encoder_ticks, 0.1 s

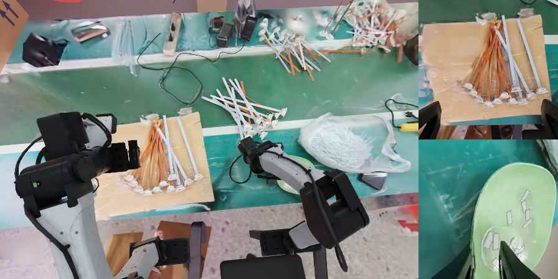R joints 23 100 53 -59 35 41, 238 -234 35, 2 -61 -79, -24 -77 59, 26. L joints 13 76 98 -84 6 10, 269 272 307, 48 0 -88, 1 -100 1, 98. Camera 72 43 829, 38 -2 -93, -8 -100 -1
2305,3180,2648,1380,2442,2514,26,2191,2908,3160,1089,2121,2166,98

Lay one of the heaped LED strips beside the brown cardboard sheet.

2326,3120,2749,1302,2415,2495,26,2191,2908,3160,1089,2121,2166,98
